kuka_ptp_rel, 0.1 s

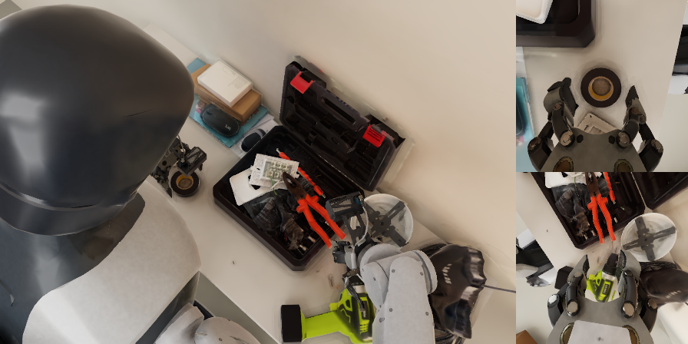R joints -54 -13 48 -117 -21 -24 49, 376 -229 174, 28 50 -82, 87 -49 -1, 51. L joints 42 -26 -8 -103 59 -35 -17, 283 188 24, 2 -53 -85, -100 -3 0, 89. Camera -3 -321 1211, 33 29 -90, 67 -74 0

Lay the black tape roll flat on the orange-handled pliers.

R: GRIP(50.4)
L: PTP_REL {A1 0.14, A2 -0.27, A3 0.11, A4 0.41, A5 0.32, A6 0.10, A7 0.30}
L: GRIP(90.1)
